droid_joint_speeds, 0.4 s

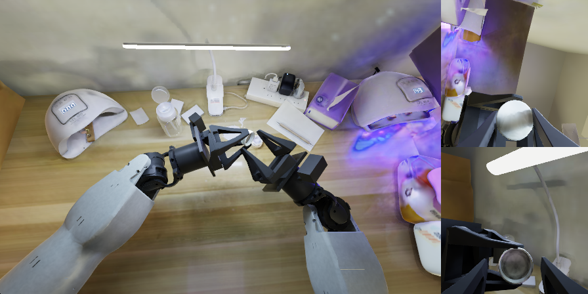R joints 18 -13 -2 101 -26 18 51, 475 -159 174, 64 71 29, 74 -67 -1, 50. L joints 8 18 -40 -91 124 39 3, 486 -141 172, 27 -95 16, 21 22 95, 32. Camera 309 -84 559, 38 -1 -92, -3 -100 1

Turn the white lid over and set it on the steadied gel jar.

[0.10, -0.06, -0.08, -0.02, -0.09, 0.05, 0.11, 0.44, 0.12, 0.03, -0.06, 0.12, -0.41, 0.10, 0.27, 0.73]
